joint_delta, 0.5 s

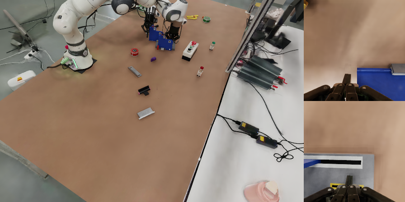R joints 30 55 26 -76 -17 123 -55, 457 39 33, -11 5 -99, 92 38 -9, 0. L joints -93 27 24 -131 -158 160 -27, 248 10 36, 24 -63 -74, 93 36 1, 0. Camera 859 -1163 863, -24 55 -80, 88 47 6

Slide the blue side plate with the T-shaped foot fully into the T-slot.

R502508499500499504500500 L510520515500554466454499
